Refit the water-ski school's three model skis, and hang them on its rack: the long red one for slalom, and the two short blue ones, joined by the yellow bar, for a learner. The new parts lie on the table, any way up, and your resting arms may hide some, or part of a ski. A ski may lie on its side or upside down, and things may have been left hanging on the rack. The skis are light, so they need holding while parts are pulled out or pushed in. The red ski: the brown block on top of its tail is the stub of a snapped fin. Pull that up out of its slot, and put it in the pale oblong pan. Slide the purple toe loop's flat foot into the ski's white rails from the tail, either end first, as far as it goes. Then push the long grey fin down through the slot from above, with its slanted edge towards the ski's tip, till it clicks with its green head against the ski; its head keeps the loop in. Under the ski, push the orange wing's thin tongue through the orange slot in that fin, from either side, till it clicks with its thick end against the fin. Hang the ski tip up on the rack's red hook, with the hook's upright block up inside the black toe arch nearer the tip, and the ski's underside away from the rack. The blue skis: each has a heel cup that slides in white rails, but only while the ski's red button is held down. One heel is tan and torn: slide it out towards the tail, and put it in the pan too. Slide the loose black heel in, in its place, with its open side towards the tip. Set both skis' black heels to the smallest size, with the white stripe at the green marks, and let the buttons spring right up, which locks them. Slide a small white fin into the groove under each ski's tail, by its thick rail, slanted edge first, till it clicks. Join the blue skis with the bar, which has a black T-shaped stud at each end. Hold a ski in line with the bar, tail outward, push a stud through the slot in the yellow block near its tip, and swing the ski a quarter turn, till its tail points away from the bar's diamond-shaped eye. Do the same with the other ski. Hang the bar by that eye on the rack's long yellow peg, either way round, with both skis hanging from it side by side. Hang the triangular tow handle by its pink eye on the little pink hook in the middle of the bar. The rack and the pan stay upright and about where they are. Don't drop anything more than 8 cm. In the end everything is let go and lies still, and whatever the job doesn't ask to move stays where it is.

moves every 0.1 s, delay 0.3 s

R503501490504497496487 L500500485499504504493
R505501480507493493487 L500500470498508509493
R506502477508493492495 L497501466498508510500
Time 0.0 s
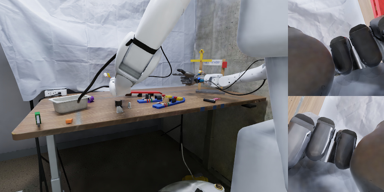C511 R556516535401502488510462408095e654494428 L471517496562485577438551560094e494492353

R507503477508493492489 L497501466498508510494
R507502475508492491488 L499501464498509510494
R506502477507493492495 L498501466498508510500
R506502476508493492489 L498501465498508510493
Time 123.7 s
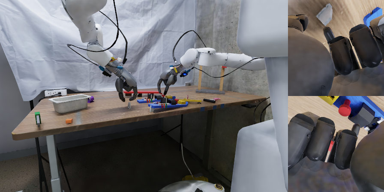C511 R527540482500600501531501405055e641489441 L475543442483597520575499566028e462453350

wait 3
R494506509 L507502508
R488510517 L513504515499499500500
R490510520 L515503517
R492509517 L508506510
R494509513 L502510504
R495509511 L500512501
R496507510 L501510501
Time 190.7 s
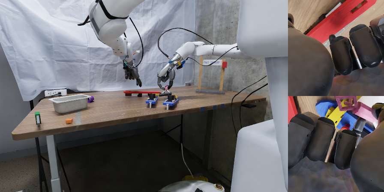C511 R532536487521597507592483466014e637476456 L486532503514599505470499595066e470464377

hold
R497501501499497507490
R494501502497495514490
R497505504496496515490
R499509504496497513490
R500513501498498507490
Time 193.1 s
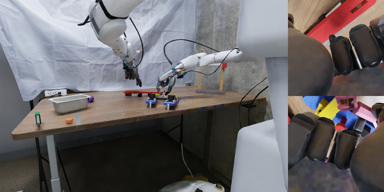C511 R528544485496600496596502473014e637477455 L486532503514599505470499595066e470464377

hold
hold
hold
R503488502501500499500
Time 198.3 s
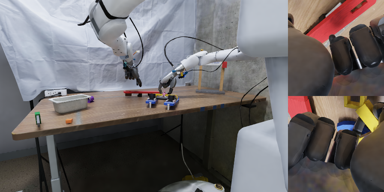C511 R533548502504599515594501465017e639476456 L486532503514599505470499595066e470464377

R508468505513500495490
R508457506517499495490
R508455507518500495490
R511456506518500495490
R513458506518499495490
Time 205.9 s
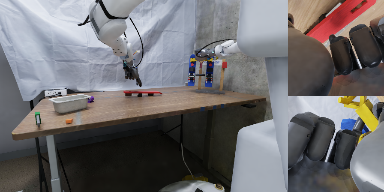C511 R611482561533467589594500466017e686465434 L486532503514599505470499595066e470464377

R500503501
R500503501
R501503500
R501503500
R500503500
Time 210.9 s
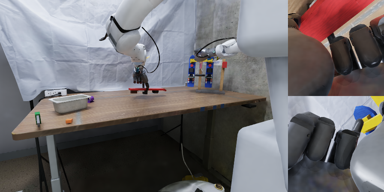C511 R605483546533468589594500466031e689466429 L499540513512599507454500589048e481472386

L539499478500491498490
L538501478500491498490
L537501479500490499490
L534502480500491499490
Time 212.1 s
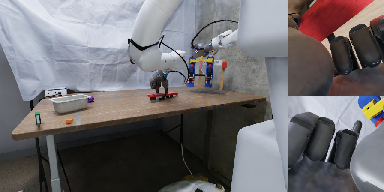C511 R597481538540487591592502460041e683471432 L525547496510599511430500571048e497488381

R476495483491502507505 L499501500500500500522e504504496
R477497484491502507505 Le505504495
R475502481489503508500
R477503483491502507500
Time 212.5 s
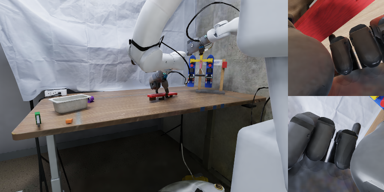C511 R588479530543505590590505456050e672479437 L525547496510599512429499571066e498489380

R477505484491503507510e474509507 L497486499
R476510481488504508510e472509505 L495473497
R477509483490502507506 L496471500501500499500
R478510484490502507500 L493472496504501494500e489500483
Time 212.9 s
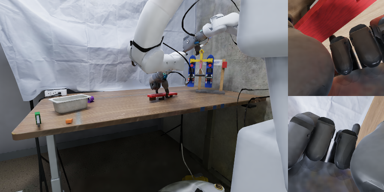C511 R579480523546521587587508452056e660484440 L525547496510599511429500571067e498490379

R477515481489503508500 L487473490505502490500e485503467
R477515482490503507500 L483476489505501491500
R478517481489503507500 L483478489506501490489
R477519480488503507500e484506496 L483479488506502488489
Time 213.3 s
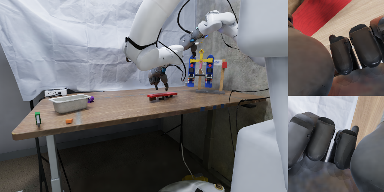C511 R571484516546538580584509447063e650487441 L523537494516598512430502572067e494488377

R478519481489502507500e489504497 L479481487506501489495
R479521482490502506500 L478480488506501490495
R479524481489503506500 L481481487506501489494
R479527480488503506500 L479481487506501490500
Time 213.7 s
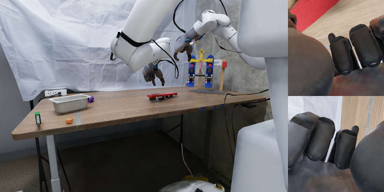C511 R562490508545554572581509442063e642491439 L518530489532593518433509574058e488488363

R480528481488503506500 L478481487506501490494
R479529480489503506500 L478482487506501490494
R479530480489503506500 L477482487506500490500
R487520486493501504500 L482491491503500494500
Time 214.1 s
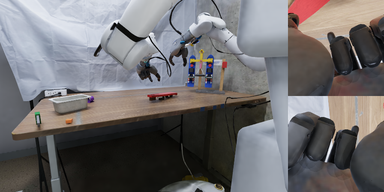C511 R554498502541567562578509438063e639493436 L513523485548585524437514576051e485486351

R489521488493501504500 L483491490503500494493
R486526486492502505500 L485487488504501491493
R483533482490503505500e498506488 L479485486505501490500
R489523487493502503500e500503494 L482492491503500495500
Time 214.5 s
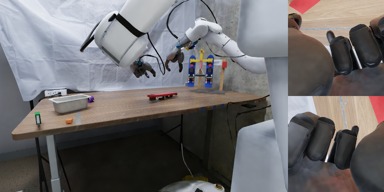C511 R547507496537577552576507435063e635496431 L507516481559576528440518578044e485485342

R491522489494501502500 L483492491503500495494
R488527488492502504500 L485488488505502491494
R485535483490502504500 L480485486505501490500
R491524488494502502500 L484493490503500494500
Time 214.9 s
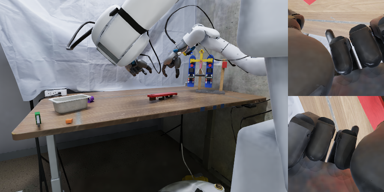C511 R541515491533584544574506433063e634498427 L503511477568566531444520580038e485484337

R491524489494502503500 L486492491503500494500
R488526488493502504500 L487490489504501492500
R490529487493502503500 L483489489504501492500
R491524489494501502500 L485492490503501494500
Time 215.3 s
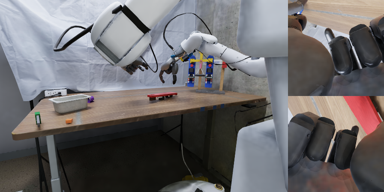C511 R536524487530589535572504430063e633500423 L498506474577555533448522583033e486484334

R496515493496501501500 L490497494501500497500
R499507496 L492496494502500497500
R500503498 L492494492502501495500
R500502499e503499503 L490495492502501495500
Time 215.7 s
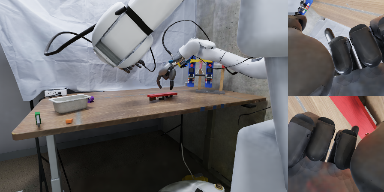C511 R532533483526592528570502429063e632501419 L494502470583545534452524585033e487484333

R501502499e504499503 L491496494502500497500
R501502500 L493496495502500498500
L494496494502500498500
L494497494501500497500
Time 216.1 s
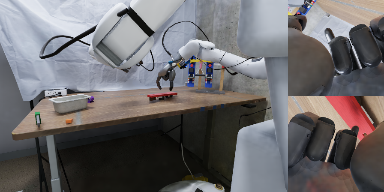C511 R532534482526593527570501429063e632501419 L491499468586538534455525586033e488485333

L494497494501501497500
L495499496
L496500498
L498499499
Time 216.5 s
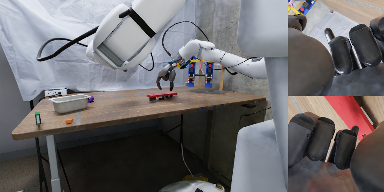C511 R532534482526593527570501429063e632501419 L490497467588533534457525586033e488485332

L499499498
hold
hold
hold
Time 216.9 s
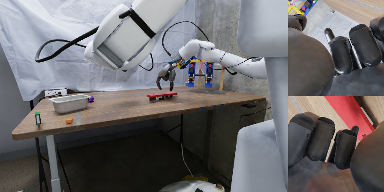C511 R532534482526593526570501429063e632501419 L489497466588532534457526587033e488485333

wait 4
R496503512
R493506525
R491506533
R491505532
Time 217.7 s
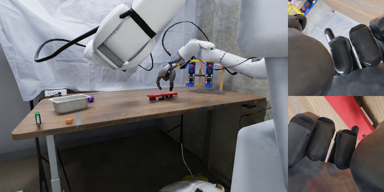C511 R531534483526593526570501429063e632500420 L488497466588533534457525587033e488485332

R494502520
R495505515
R495509514
R496511514
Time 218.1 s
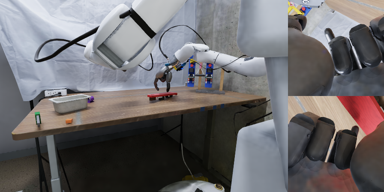C511 R528537493526593526570500429063e629498426 L489497466588533534457525587033e488485332

R498506508
R500506504
R500507502
R501509501
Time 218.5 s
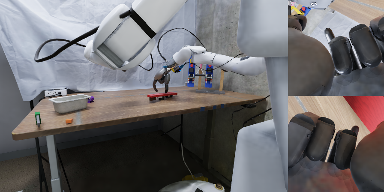C511 R527540498526593526570501428063e627497429 L489497466588533534457525587033e488485332

R502507500
R502507500
R503508501
R503509502
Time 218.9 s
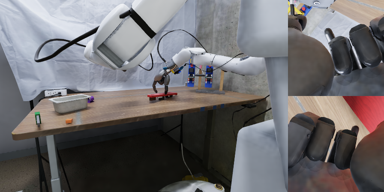C511 R527543499526593527570501429063e627496429 L489497466588533534457525587033e488485332

R503507501
R502504500
R501502500
R501501500500501500460
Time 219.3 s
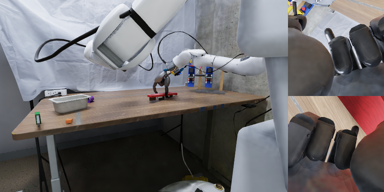C511 R527545500526593527570501429063e627497429 L489497466588533534457525587033e488485332

R501501500500501500460
R500501499500500500460
R500501499500500500460
R500501499500500500460
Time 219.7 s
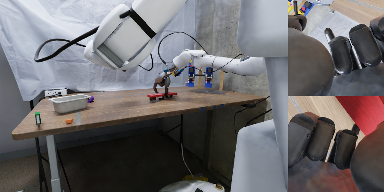C511 R528546500526593527570501428050e627497429 L489497466588533534457525587033e488485332

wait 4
R500485499
R500470499
R498464502501500502490
R497460501500498510490
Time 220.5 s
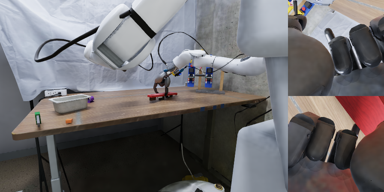C511 R528546500527593526569500428050e627497429 L489497466588533534457525587033e488485332

R500461494498497515490
R505467493498497518490
R505473492498496519490
R507477492497496518490
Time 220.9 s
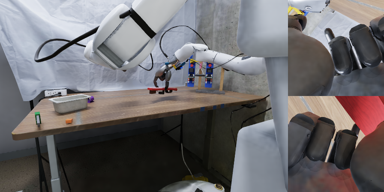C511 R528534497519595524571504430050e629497429 L489497466588533534457525587033e488485332

R507477493496496518490
R506477495496496518490e526499495
R507478496496495518490e524498498
R507479497495495517490
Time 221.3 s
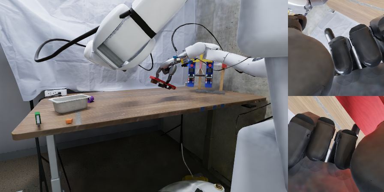C511 R528523492492598520572519434050e639499424 L489497466588533534457525587033e488485332

R507481499494495516490
R506481501493495516490
R506481502493494516490
R506481504492494516490
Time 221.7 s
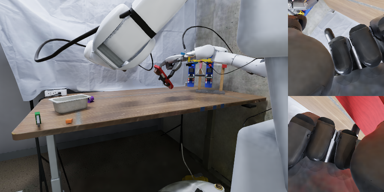C511 R530514489466594510571533437050e647498422 L489497466588533534457525587033e488485332

R505481506491494515490
R505482509490494514490
R505483509489494514490
R505485511488495513490
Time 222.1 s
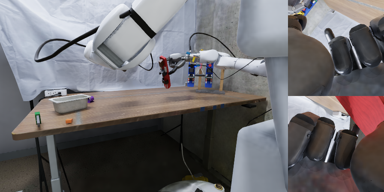C511 R532507488445584495568541439050e649497425 L489497466588533534457525587033e488485332

R504487510487495512490
R503490510488496509490 L505486503
R502493509489497506490 L509472505
R502494508490498505490 L511462506
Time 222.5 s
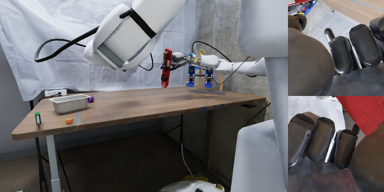C511 R534502489432569476565543437050e646494431 L489497466588533534457525587033e488485332

R501495506494499504490 L507474504
R501496505493499504490 L508474505
R502495505491499504490 L510469507
R502497507489499504490 L512460508
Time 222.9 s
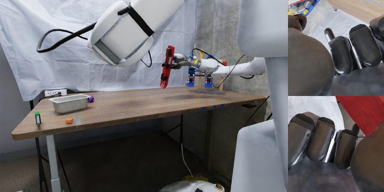C511 R535500492427558464564538433050e643492436 L492487467588532534457526587033e487484332

R501497505493500503490 L508471505
R501498504493500502490 L510474506
R502498505490501502490 L514472509
R502501505488501502490 L519465510
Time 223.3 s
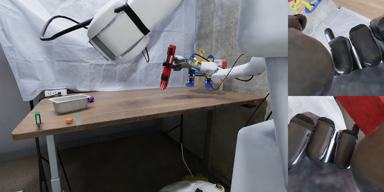C511 R537500494425549456563532429050e641492438 L496476469588532534457526587033e485482333

R501501502492500502490 L515474507
R501502502493501501490 L518479509
R503502503490502501490e507502494 L523480513
R504502502488503502490 L530476514
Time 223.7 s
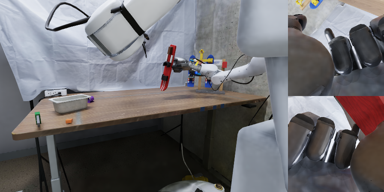C511 R538501495424541450562524425050e641492437 L501466472588532534457525587033e482481336

R502502500493501501490 L522482510
R502502499493502501490 L524494511
R503502501491503501490 L528504515
R505505500489504500490 L537507516
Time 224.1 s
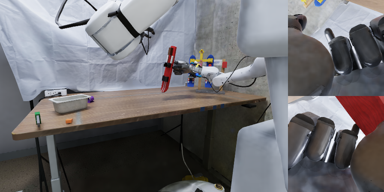C511 R539503496422533447559514421050e643494434 L509459476588533534457525587033e481481342

R503502501493503500490 L525504511
R503501500493503501490 L521512509
R504501500491504501490 L519522511
R504505499489505500490 L526530511
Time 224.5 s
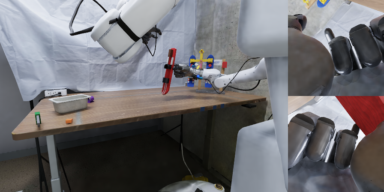C511 R540506495420526446556503417050e646496429 L519459482588533534457525587033e482483347

R503502499493503500490 L518523507
R503502498494504501490 L515525506
R504502499492505501490 L513530507
R505505497490506500490 L516539507
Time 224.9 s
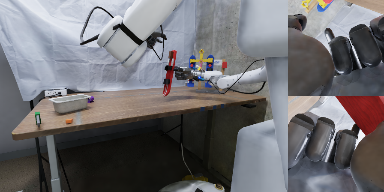C511 R541509495417519448552492415050e649498423 L527466485588533534457524587033e484486349

R503503497493504500490 L512529505
R503503498496503501490 L510526504
R502504500496503501490 L508524504
R501504500496503500490 L509526504
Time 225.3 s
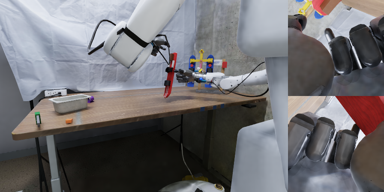C511 R542512494414514452546482413050e652499417 L532477488588533534457524587033e488488349

R501503500497502500490 L508522503
R501500500 L506518503
R501499501499501501490 L505515502
R500499502498501501490 L504512502
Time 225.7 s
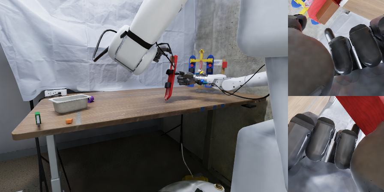C511 R543515493412511454543476413050e654500413 L535485489588533534457524587033e491490349

R500499503 L502508501
R500499503 L501505501
R500501502 L500503500
R499503502 L500502500
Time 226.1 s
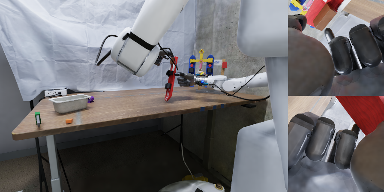C511 R543516493411510454542473413050e654500412 L536489490588533534457525587033e492491349

R498503502
R498500502
R499498502
R499498502
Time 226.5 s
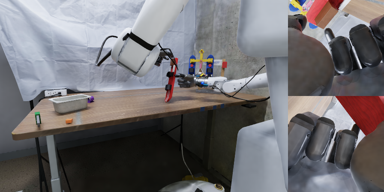C511 R544519493411509455541473413050e653500412 L537490490588533534457525587033e492491349

R499498502
R499498502
R500498501
hold
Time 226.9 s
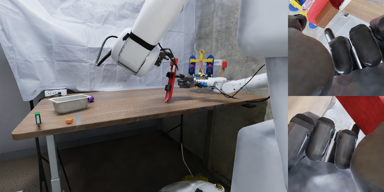C511 R544519493411509455542474413050e652500413 L537490490588533534457525587033e492491349

hold
L503501512
L505502521
L506499522501501500500
L505503515
L505508509
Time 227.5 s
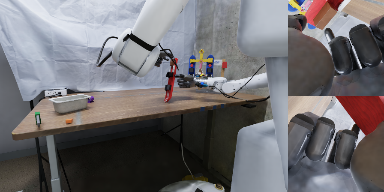C511 R544519493411509455542474413050e652500413 L537491493588533534457525587033e493492351

L505510505
L504508504
L502503503
L504501503
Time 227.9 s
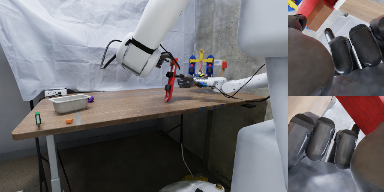C511 R543519493411509455542474413050e652500413 L539494498588533534458525587033e494492356

L506500503
L508500503
L507501503
L504500502
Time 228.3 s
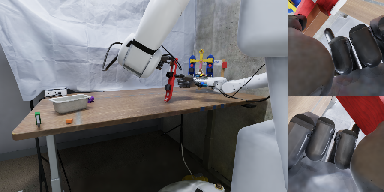C511 R543519493411509455542474413050e652500413 L540496499588533534458525587033e495493357

L502499501
L500498501
L500498501501500500467
L501498501501500500467
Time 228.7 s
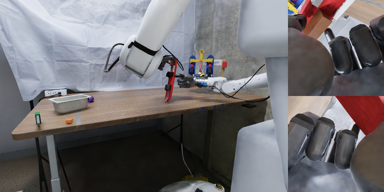C511 R543518493411509455542474413050e652500413 L542496499588533534458525587033e496493358

L500499501500500500489
L500499501500500500489
L500499501500500500489
hold
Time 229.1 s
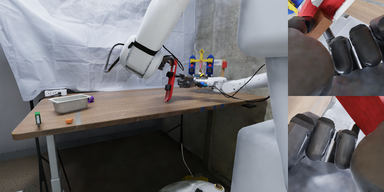C511 R544518493411509455542474413050e652500413 L542496499588532534458524587013e496493358

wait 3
L496498498
L492497497
L485494495
L479492493
L471496489500498501490
L466501485500496503490
